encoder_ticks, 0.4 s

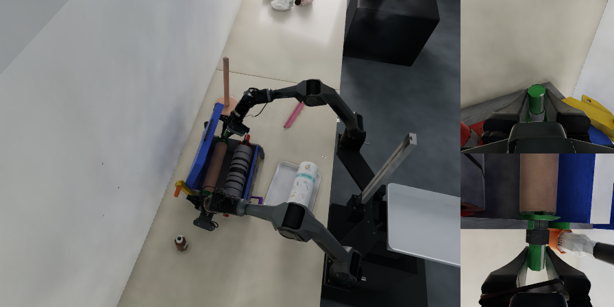R joints 6 133 -108 20 44 -99, 548 -184 68, 39 27 -88, 91 1 41, 23. L joints -10 133 -107 -17 44 -84, 548 180 68, 40 -25 -88, 91 0 41, 23. Camera 316 639 1234, 13 -52 -84, -97 -25 0
2111,3559,825,2281,2550,918,23,1933,3563,829,1850,2543,1089,23

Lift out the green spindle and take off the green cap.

2118,3404,1006,2339,2398,833,0,1924,3408,1011,1814,2386,1146,0
